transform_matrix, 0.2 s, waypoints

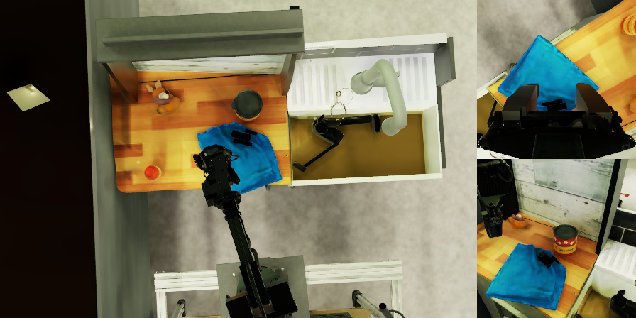R 251 62 138, -5 1 -100, 58 81 -2, 40. Camera 205 30 1412, 5 -1 -100, -11 -99 0
matrix: -0.813 0.581 -0.050 0.251 0.581 0.814 0.010 0.062 0.047 -0.021 -0.999 0.138; gripper: 0.040

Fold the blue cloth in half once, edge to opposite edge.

matrix: -0.689 0.724 -0.029 0.235 0.724 0.689 0.015 0.032 0.031 -0.010 -0.999 0.122
